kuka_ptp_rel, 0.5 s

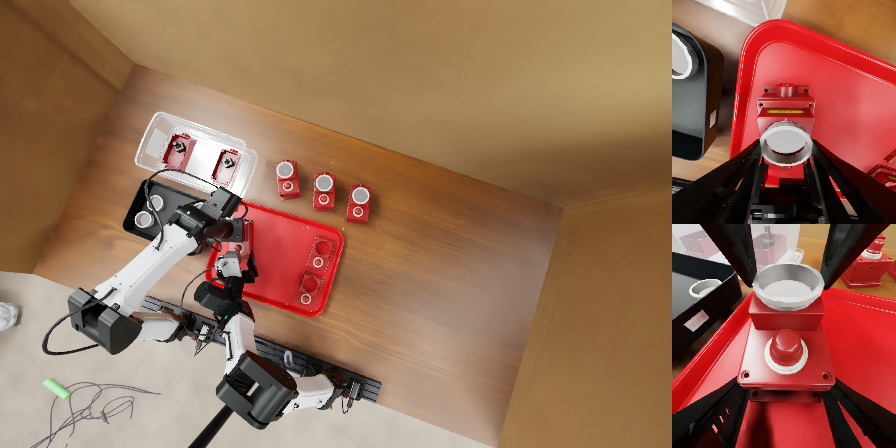R joints 70 122 61 16 39 31, 260 163 24, 77 30 -56, 37 -93 0, 67. L joints -10 105 77 -64 -1 -32, 322 187 87, -2 0 -100, 36 -93 -1, 52. Camera 365 -132 944, 10 4 -99, 34 -94 0

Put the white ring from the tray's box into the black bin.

R: PTP_REL {A1 0.00, A2 0.00, A3 -0.13, A4 0.27, A5 0.00, A6 0.00}
R: GRIP(25.6)
L: PTP_REL {A1 7.19, A2 -4.06, A3 1.99, A4 -6.91, A5 0.04, A6 9.10}
L: GRIP(46.5)
